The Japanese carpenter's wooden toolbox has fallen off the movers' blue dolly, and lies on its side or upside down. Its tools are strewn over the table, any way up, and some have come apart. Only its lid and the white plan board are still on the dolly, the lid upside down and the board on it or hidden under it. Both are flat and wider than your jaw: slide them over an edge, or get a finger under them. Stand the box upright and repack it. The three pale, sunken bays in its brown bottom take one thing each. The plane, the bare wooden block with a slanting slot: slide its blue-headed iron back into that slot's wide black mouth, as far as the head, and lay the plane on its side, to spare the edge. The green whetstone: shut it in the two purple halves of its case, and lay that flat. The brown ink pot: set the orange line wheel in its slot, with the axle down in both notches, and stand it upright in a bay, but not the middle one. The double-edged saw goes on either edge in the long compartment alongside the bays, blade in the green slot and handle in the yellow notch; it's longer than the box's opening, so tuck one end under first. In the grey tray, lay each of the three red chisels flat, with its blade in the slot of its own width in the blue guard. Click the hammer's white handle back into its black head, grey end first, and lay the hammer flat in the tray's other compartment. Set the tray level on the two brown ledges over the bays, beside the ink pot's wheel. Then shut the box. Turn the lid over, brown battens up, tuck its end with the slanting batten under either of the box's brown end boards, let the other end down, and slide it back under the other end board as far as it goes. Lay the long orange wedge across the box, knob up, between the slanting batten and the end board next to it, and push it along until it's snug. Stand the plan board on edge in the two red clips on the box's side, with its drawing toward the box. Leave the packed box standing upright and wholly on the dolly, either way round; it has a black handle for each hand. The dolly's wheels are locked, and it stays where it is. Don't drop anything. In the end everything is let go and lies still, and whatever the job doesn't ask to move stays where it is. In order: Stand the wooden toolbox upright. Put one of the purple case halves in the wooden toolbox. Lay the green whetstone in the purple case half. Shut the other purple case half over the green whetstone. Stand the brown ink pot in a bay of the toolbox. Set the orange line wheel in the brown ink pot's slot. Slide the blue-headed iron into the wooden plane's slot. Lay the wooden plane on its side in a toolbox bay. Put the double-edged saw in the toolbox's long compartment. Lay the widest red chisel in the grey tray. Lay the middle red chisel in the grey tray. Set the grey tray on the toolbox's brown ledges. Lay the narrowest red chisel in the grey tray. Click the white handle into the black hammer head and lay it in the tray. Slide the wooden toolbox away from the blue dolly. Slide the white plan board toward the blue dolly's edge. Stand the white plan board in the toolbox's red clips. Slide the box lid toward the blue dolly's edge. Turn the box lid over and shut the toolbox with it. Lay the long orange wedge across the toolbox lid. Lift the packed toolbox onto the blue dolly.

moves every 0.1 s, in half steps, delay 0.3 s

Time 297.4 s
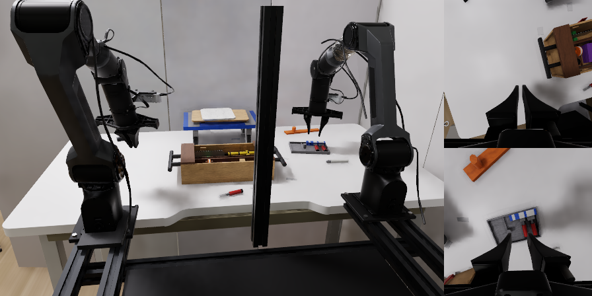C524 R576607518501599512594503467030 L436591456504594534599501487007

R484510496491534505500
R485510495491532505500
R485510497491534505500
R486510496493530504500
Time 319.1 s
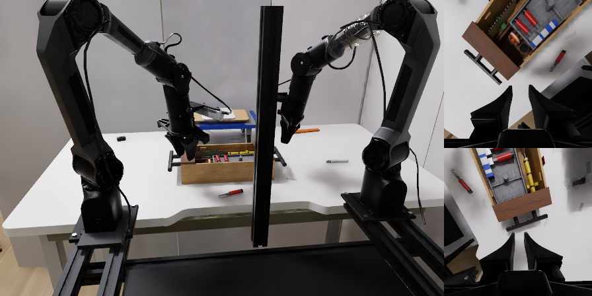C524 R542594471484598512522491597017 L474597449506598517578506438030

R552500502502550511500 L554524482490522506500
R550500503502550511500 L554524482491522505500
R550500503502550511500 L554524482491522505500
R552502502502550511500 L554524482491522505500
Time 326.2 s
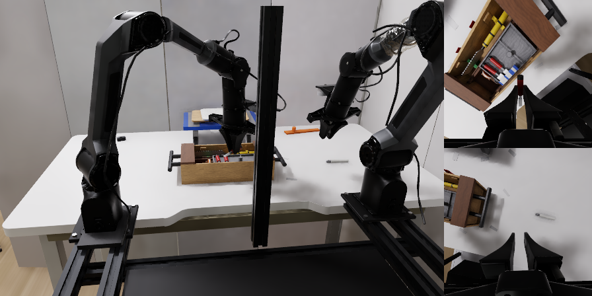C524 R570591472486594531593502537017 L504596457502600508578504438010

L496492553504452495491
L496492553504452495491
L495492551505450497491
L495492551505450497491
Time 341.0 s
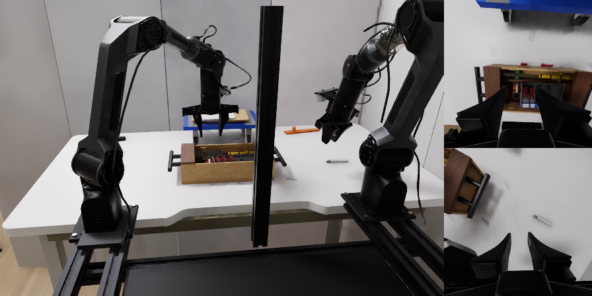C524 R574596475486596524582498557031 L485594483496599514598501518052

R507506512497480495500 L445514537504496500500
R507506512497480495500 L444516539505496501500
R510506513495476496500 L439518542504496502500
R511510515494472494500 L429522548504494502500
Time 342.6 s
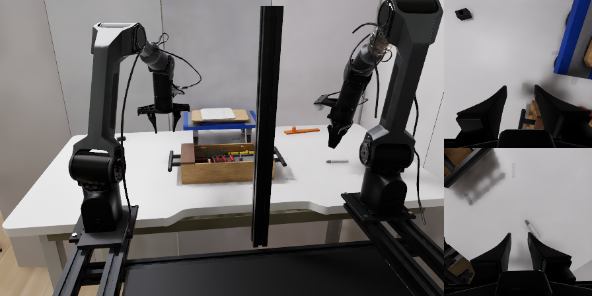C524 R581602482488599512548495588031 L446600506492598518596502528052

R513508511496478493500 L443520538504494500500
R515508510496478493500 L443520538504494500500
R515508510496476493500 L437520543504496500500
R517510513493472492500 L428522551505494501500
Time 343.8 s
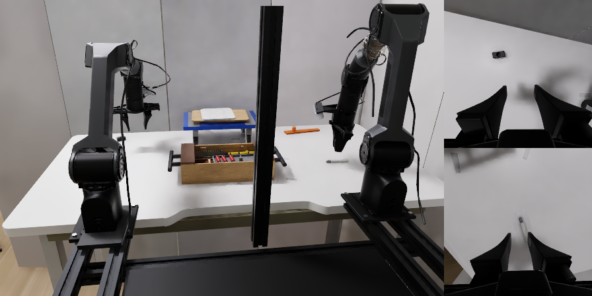C524 R586608487494600504514497599031 L418605526490597523593501536052

R511506507496480493500 L449520523
R509504504497486495500 L465518511497496499500
R508502502495488496500 L470516508499496498500
R507502505495488496500 L474516508
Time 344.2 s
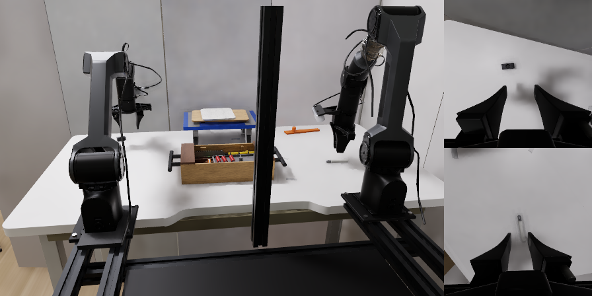C524 R588609489496600502504498600031 L410607531489596524593501537052

R507502505495488496500 L474514511
R506502503498490497500 L474514508498496501500
R505502501498490497500 L476514507
R505502501496490498500 L478514506
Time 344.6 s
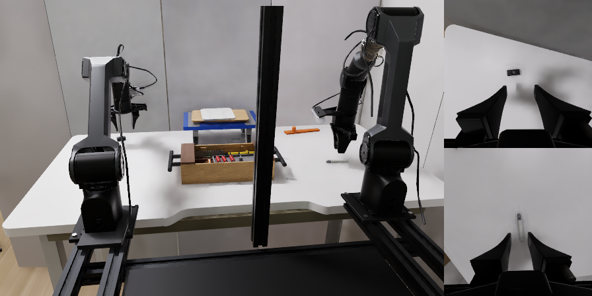C524 R589610489498600501499499600031 L406608533489596524592501538052

R506502503496490498500 L475516505
R505500504498492497500 L477516504
R505500501498494497500 L482514501
R505498501498494497500 L487512498
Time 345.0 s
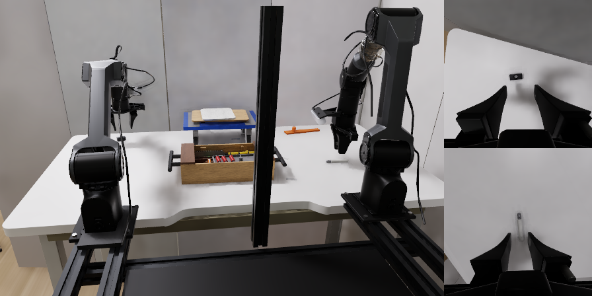C524 R589611490498600500496500600031 L404608535489596524592501539052

R503498501 L489512497
L489512497
L489512497
L491512496
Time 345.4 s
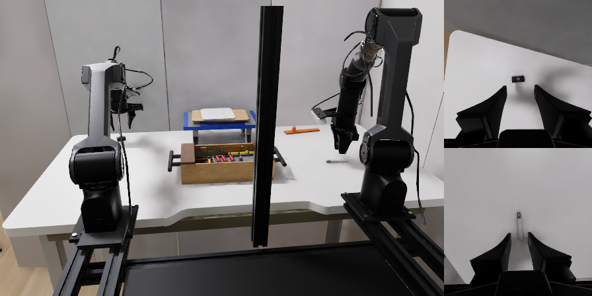C524 R589611490499600500494500600031 L402609536489596524592501539052

L494510497
L497508499
L497504499
hold
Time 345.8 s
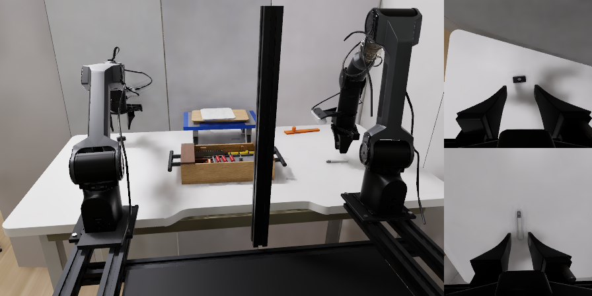C524 R590611490500600499493501600031 L401609535489597523592501540052

hold
hold
hold
hold
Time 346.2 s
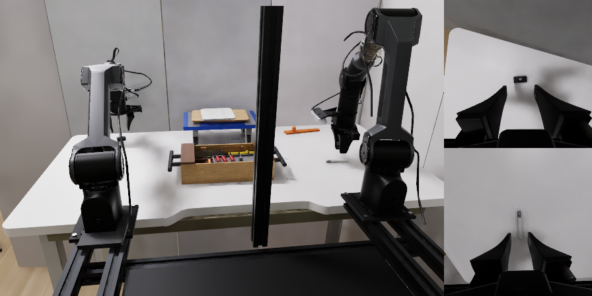C524 R590611490500600499492501600031 L401610535489597523592501540052

R497516502500496500500 L501516506503494501500
R495530503500494500500 L504528511503490501500
R493536504501492502500 L504534514503488501500
R495526503503494501500 L503528510502490499500
R497524499 L502518511
R496524498 L501510513
R497524495 L499510514
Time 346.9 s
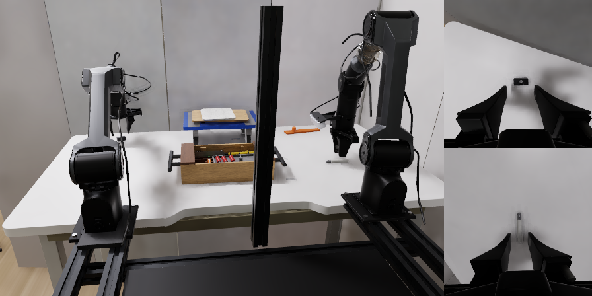C524 R590614490500600498489502599031 L401615535488597522590501544052

R497524495 L499512514
R497524495 L496514514
R498522497 L496514514
R499518494 L497510511
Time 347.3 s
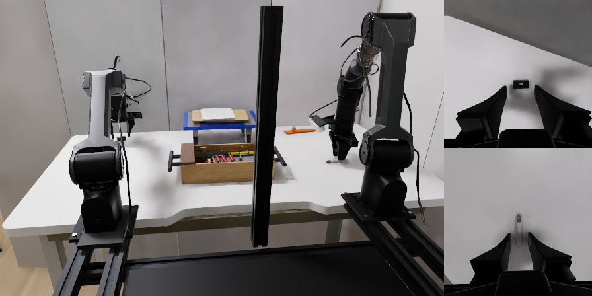C524 R589617491500600499488501599031 L400617536488597522589501545052

R499514494 L499504510
R499510494 L501498509
R499506494 L500496507
R499506494 L500496507
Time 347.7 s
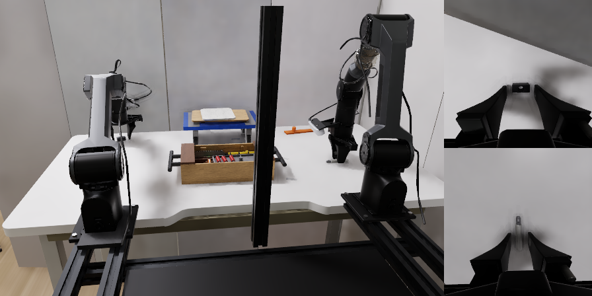C524 R589620491500600499488501599031 L400620537488597522589501545052

R499506494 L500496507
R500504496 L501496506
L500496504
hold
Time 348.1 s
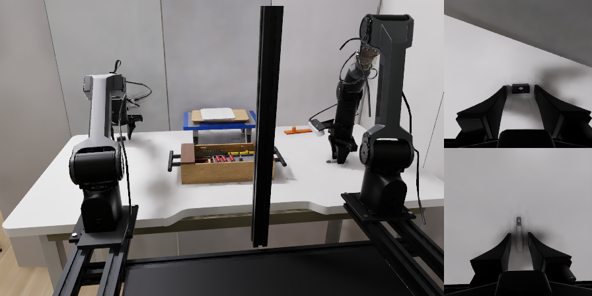C524 R589620490500600499488501599031 L400620537488597522589500545052

hold
hold
R500500500500500500469 L500500500499498503460
R499500498500500500469 L500500500498500501460
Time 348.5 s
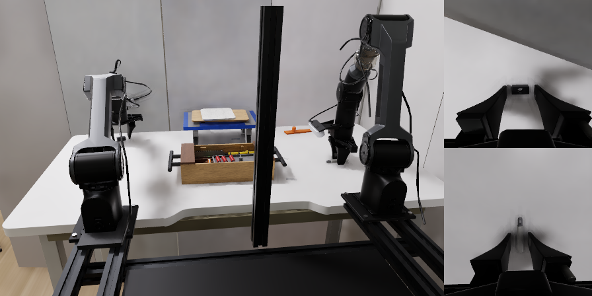C524 R589621490500600499488501599031 L400620538488597523589500546052

R500500500500500500483 L500502500500500500463
R500500500500500500490 L503502498500500500469
R500500500500500500490 L502504496497500499469
R500500500500500500490 L502502496497500499469
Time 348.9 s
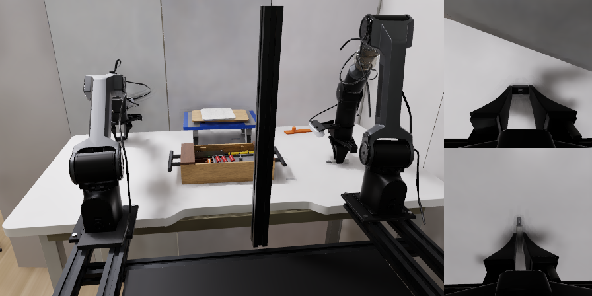C524 R589621490500600499488501599010 L399620538487596524589501546031

L502502496
L502502496
L502502496
L502502496
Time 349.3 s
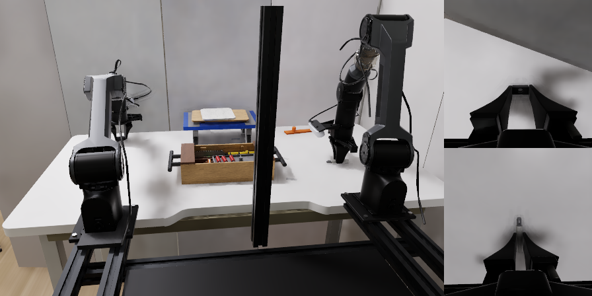C524 R589621490500600499488501599010 L399620538487596524589501546031

hold
hold
hold
R497480499 L502478499
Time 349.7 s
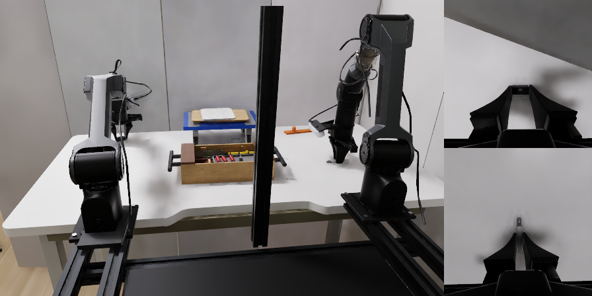C524 R589621490500600499488501599010 L400620538487596523589501546031

R496458500 L502458496
R471442505505502504490 L530440487500498488490
R448432510509504508490 L555428480500494479490
R428438519516506512490 L574430476501492469490
R417446520520508514490 L581442472499490466490
R415452521520508514490 L579454468497488467490
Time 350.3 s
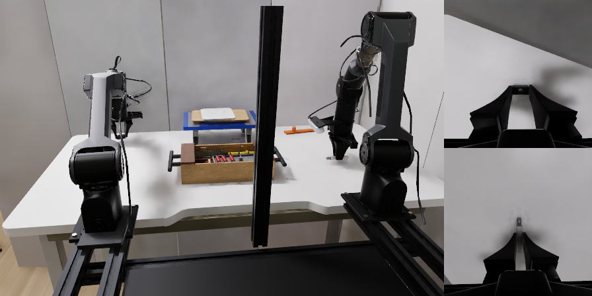C524 R587616489499600499487501599010 L402615536489597520588500547031

R414456520520508514490 L576458468497488467490
R415458517520510514490 L576456468497488467490
R415460517518510515490 L576454468499488466490
R415458517518510515490 L577452469498488464490
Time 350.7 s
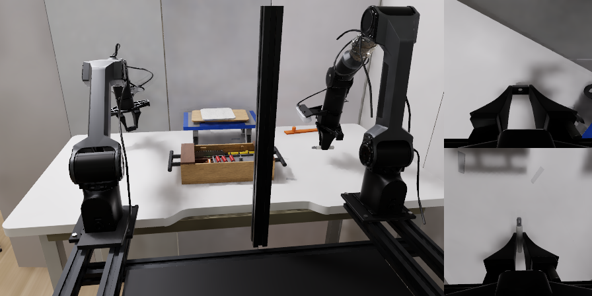C524 R575609492494600508488491599010 L414607531505598519584486552031

R416456519521508516490 L577452469498488464490
R415454521521508516490 L577454469497488467490
R415452524521508516490 L576454468497488467490
R413450525522508515490 L577454469497488467490
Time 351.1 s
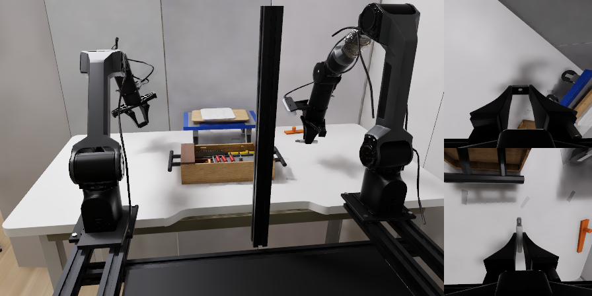C524 R561604493489598516491482598010 L426601526521596518577473558031

R413446530523508516490 L577454469499488466490
R413444530523508516490 L575452470498488464490
R413444530523508516490 L576452472498488464490
R414446527523508516490 L574452473499488466490
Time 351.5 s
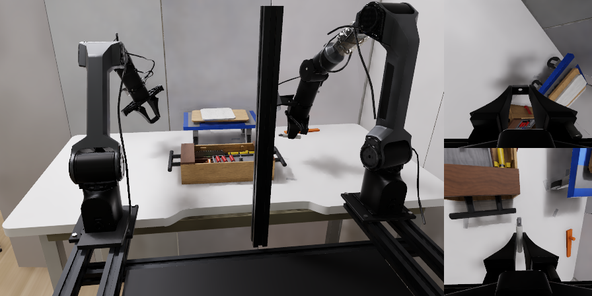C524 R548600494483595525495474596010 L438595520536592517567462564031

R414446527523508516490 L575452470499488466490
R414448527523506516490 L574452473499486466490
R413450525521506516490 L572452477500486468490
R413450525521506516490 L572452477500484468490
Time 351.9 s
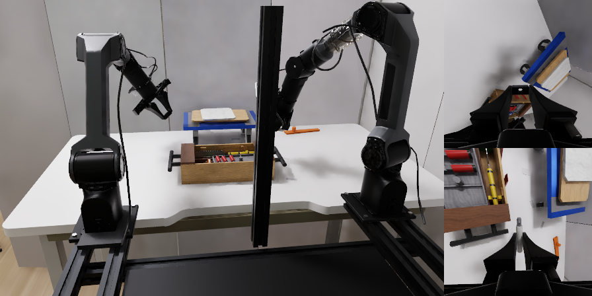C524 R534594497478591535500464593010 L450589514552584516555453569031

R412450523521506516490 L572450477502484467490
R412450523522506517490 L570452478502484467490
R415450521519506517490 L566452478500486468490
R421452520518506515490 L561456481502488471490
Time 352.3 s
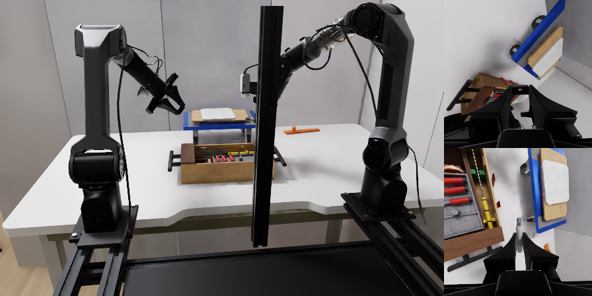C524 R521588499474585545504454589010 L463583509565574517542446573031

R432456519515506514490 L551462484502488476490
R446462515513504511490 L541468488502490480490
R460468514510504510490 L534476494503492485490
R468472512509504508490 L529482497503494489490
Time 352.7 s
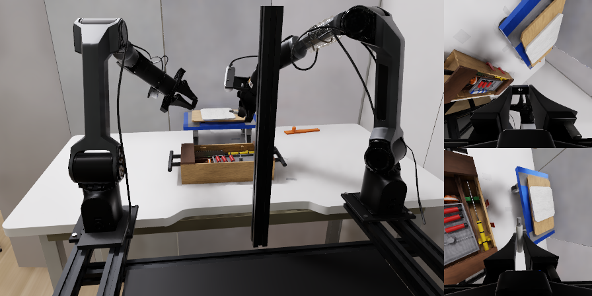C524 R508583501470579554509446584010 L474577504575562520527442577031

R472474512507504508490 L523486500505494493490
R474476511506504506490 L519488501504494495490
R478476510506504506490 L517488502504494495490
R480476509506504506490 L515488503504496495490
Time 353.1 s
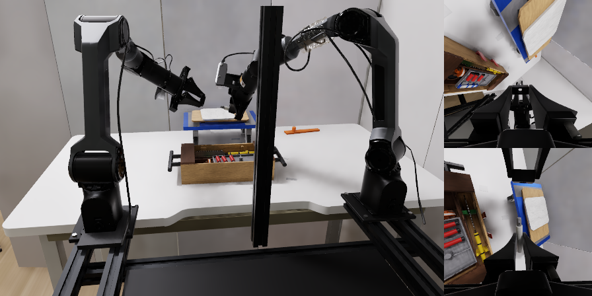C524 R502580503467575558512443581010 L480574502580556522520441578031

R480476509506504506490 L515490503504496495490
R482476508506504506490 L513490502503496498490
R486480508505504504490 L508492502503496498490
R492482507 L502492503
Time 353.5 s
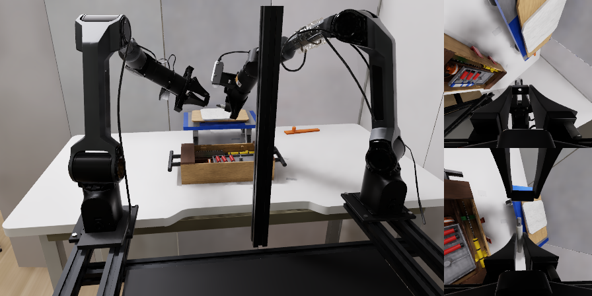C524 R499579503467573559513441580010 L484574502581554523518441579031

R495484507 L499492503503494498490
R495482507 L498492504503496498490
R495482507 L498492504
R497486506 L498492504
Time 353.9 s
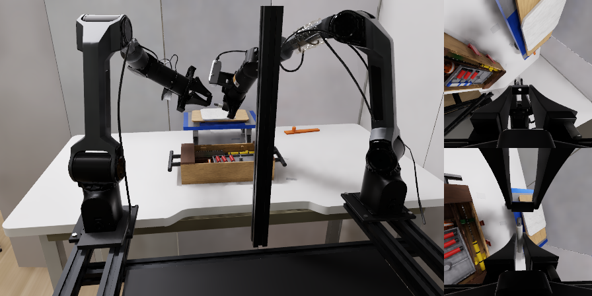C524 R498579503467573560514441579010 L485573502581554523517441579031

R498492504 L498494504
R498496501 L498496504
hold
hold
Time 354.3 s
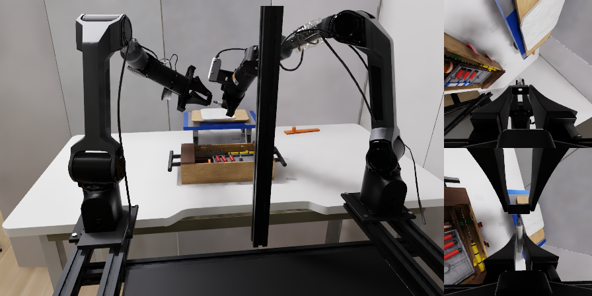C524 R497577504466572561515440579010 L485573502581553524516440578031

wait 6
L501504502
L504510502498502501490
L502508503
L501508502
L501506502
L501506502
L501506502
L501506502
L501506502
L500504500
hold
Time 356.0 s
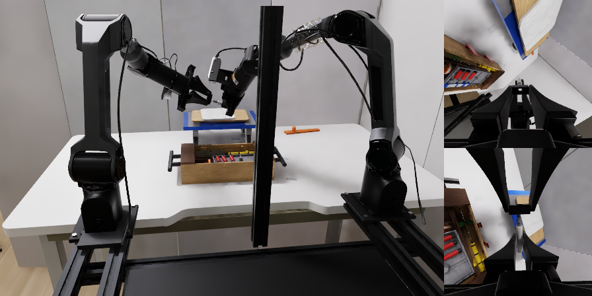C524 R497577504466571561516440578010 L485573503581553525516439578031

hold
hold
hold
L503500498
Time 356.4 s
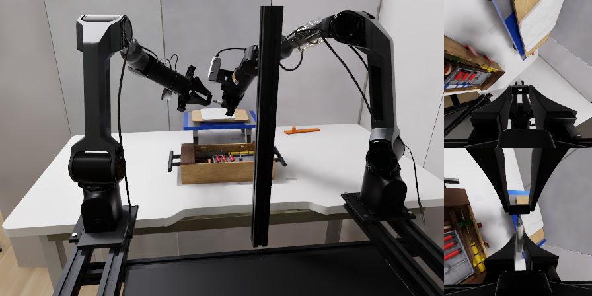C524 R497577504466571561516440578010 L485573503581553524516440578031

L506498494501500497490
L506498494
L504498495
L503498498
L503496498
L503496498
L503496498
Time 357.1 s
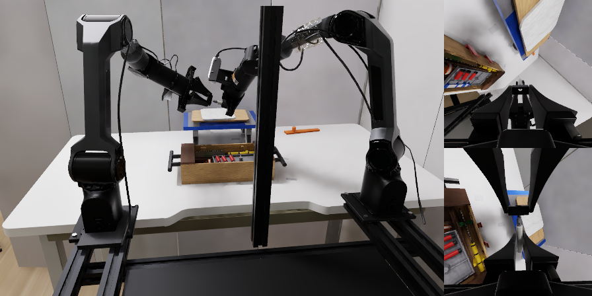C524 R497577504466571561516440578010 L486574503581553524516440578031

L502498496
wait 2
L500496500
L498496501
hold
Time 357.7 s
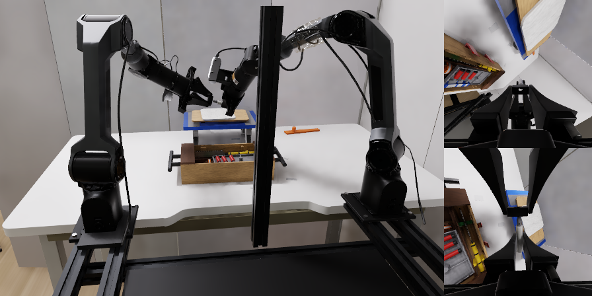C524 R497577504466571561516440578010 L486574502582553524516440578031

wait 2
L504502502
L509504504500502500490
L512504505
L513506506
L513508506
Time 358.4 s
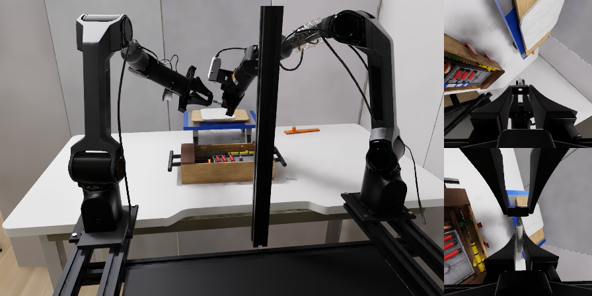C524 R497577504466571561516440578010 L486573502582552524516439578031

L516512507
L518512508
R496498500 L520512507
R495496499 L521512504
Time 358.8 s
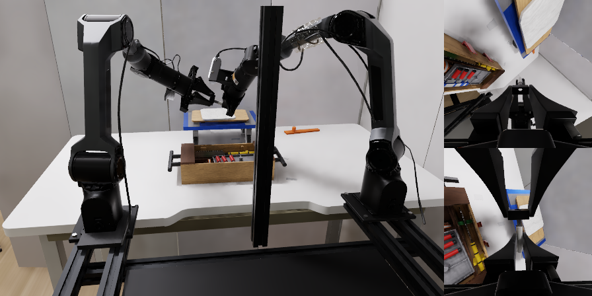C524 R498577504467572562516440578010 L488573502582552524517439578031

R491496496 L523512503
R490496494 L520512502
R490496494 L519512501
R488494495502496503490 L516510500
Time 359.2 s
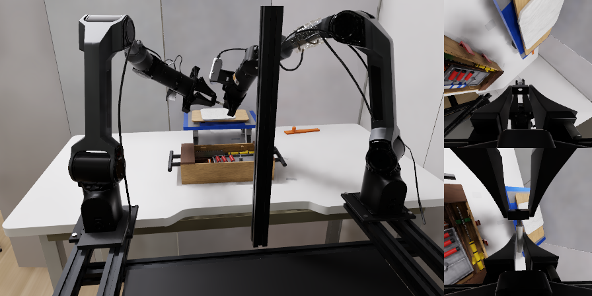C524 R499577505469572562516440578010 L489574503581552525516439577031

R487494494 L516510500
R490496494 L516510500
R490496494 L516510500
R490494494 L515510498
R488492495500496504490 L513508499
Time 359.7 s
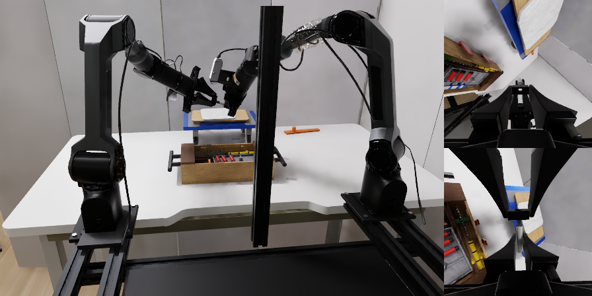C524 R499578505469572562516440578010 L489574503581552525516439577031

R488492495500496504490 L502504499
R488492495500496504490 L495500499
R488492495 L492500498
R491494496 L489498497
L489496493
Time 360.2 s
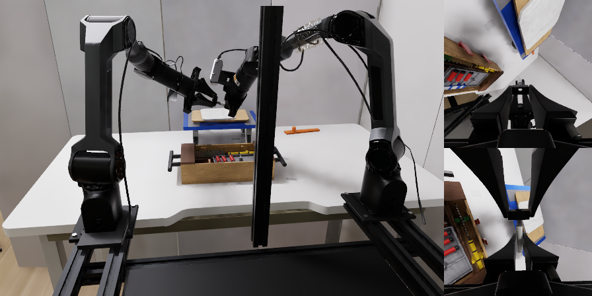C524 R499578505469572562516440578010 L489574503581553525516439578031

R516506504499504494490 L481494499
R517504506499504494490 L478492499
R517506506500506496490 L477492500
R517506506498506497490 L472490500
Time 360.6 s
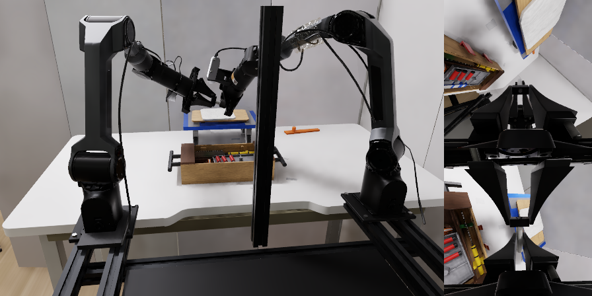C524 R495576504464570561515439578010 L489574502582552524516439578031

R517506506498506497490 L473490502
R517506509500506496490 L478492501
R515506505500504496490 L481494504
R509504504 L485494502
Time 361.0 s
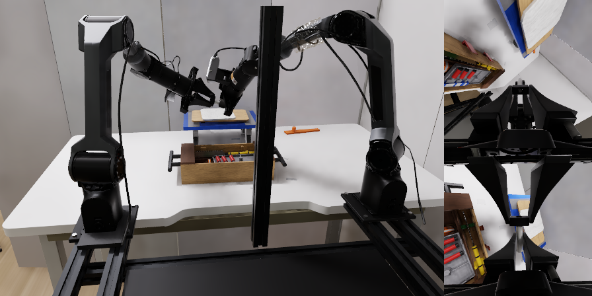C524 R495576503463570561515440578010 L487574502583552522516440578031

R504502502 L487494501
L488494503
L491496501
L496496500
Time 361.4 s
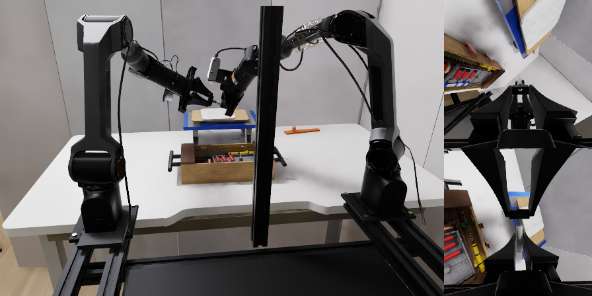C524 R496577504466571561515440579010 L486574502582552523516440578031

L499496498
hold
hold
hold
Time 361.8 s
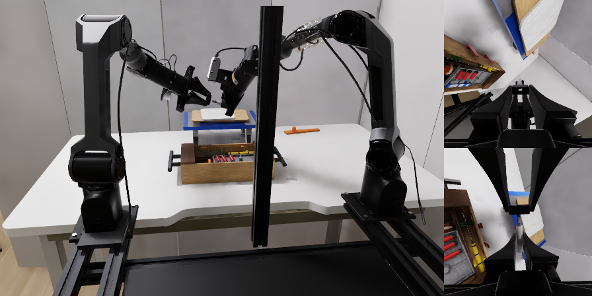C524 R496577504466571561515440578010 L485573502582552523517439578031

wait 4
L503502498
L506502494
L506504494
L504504495
L503506498
L503506498
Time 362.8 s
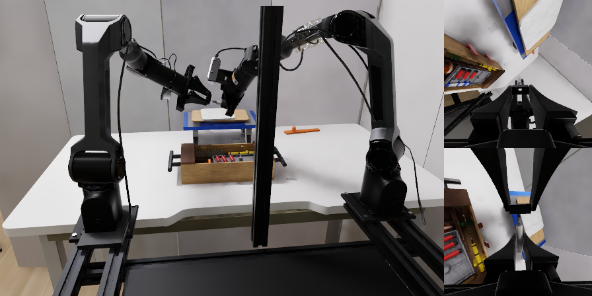C524 R497577504466571561515440578010 L485572502582552523517439578032

L503506498
L503506498
L503506498
L503504501
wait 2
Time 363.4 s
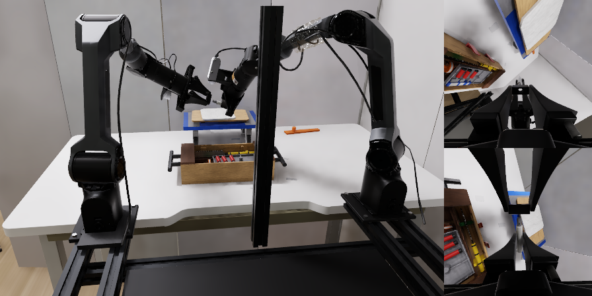C524 R497577504466571561515440578010 L485573502582552523517440578032

hold
hold
hold
hold
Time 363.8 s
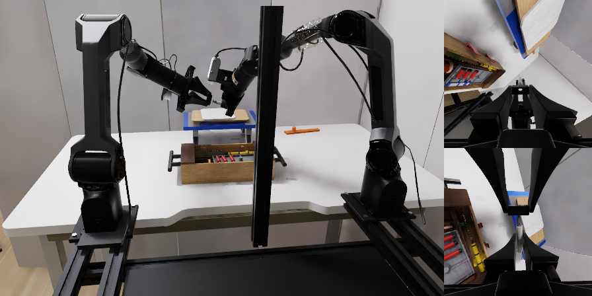C524 R497577504466571561515440578010 L485573502582552523517440578032

L504504500498498501490
L509506499
L513508499
L513506499
L514506501
L514508501
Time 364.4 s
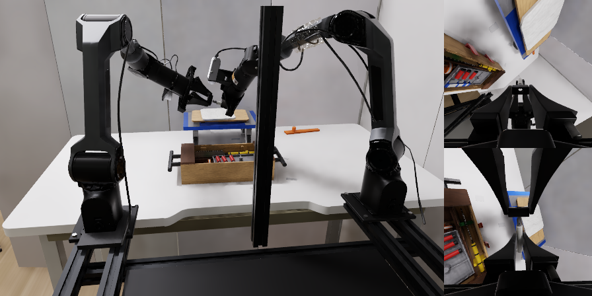C524 R497577504466571561515440578010 L486573502582553524517439578032

L516510500
L518510499
L520510498
L520510498
